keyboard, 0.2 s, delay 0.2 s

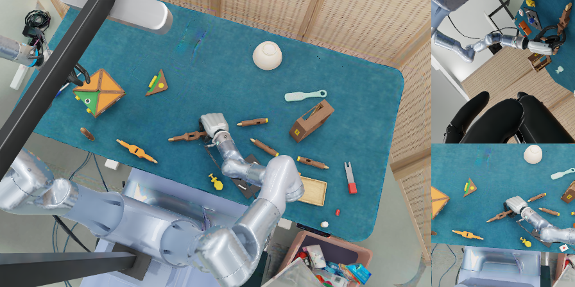R -46 1210 415, -61 78 -15, -21 2 98, 24, tips -20 91 116, -41 110 144, -39 76 93, -50 75 74, -64 75 60. L -397 949 490, 89 14 -43, 16 80 59, 31, tips 12 93 122, 34 117 149, 30 72 85, 43 79 70, 57 75 56. Camera 1224, 0 95 30, 100 0 0

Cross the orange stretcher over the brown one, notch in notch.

R> d21 r12 s4 z5 L> d4 f10 s7 i4 e2 j2 x1
